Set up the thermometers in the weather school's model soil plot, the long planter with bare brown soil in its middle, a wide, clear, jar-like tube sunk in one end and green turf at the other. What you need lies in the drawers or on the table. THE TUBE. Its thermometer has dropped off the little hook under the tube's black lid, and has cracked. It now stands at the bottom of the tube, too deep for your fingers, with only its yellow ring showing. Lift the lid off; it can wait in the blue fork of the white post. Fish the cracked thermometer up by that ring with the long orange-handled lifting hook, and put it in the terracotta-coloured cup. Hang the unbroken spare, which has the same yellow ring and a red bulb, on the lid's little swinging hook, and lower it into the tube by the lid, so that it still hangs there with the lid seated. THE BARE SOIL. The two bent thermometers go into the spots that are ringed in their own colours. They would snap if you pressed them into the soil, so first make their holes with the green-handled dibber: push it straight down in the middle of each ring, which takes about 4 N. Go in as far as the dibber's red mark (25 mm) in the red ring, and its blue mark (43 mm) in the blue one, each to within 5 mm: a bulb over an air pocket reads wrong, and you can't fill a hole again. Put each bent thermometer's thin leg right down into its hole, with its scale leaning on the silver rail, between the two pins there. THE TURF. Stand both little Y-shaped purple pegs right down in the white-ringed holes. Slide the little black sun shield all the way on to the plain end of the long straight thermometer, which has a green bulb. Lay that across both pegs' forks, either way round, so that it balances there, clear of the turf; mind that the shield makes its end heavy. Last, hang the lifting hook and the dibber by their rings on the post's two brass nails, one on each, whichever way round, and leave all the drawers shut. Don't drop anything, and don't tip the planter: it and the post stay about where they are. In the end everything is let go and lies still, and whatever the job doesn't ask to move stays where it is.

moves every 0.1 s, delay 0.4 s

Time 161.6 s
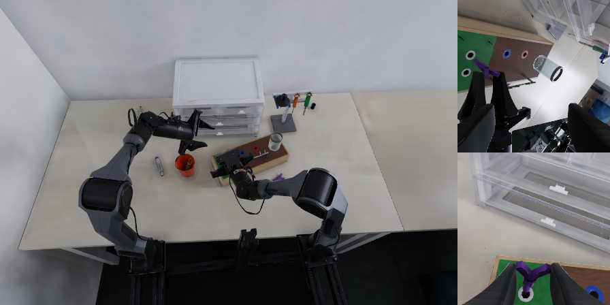C560 R497715374473552581590483541027 L486687382576559525536428560060

R502501500
R502501500
R502501499
R502501500
R502501500
R502501500
R502503500
R502506500
R502508500
R502508501502501499500
R501506500
R501503500
R502501500
hold
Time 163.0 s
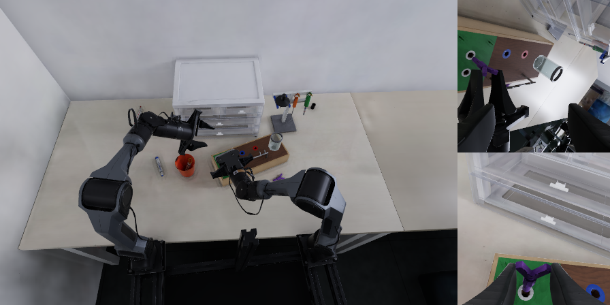C560 R497716374473552581590483540027 L486687382576559525536428560060

hold
hold
hold
hold
hold
hold
